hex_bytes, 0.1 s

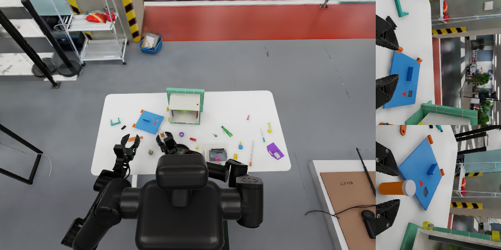R -172 1224 615, -41 35 84, 90 0 44, 40. L -337 1163 578, 10 26 96, 99 -1 -10, 42. Camera 1256, -1 87 49, 100 1 0

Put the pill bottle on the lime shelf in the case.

800800800800800800926800800800800800800913
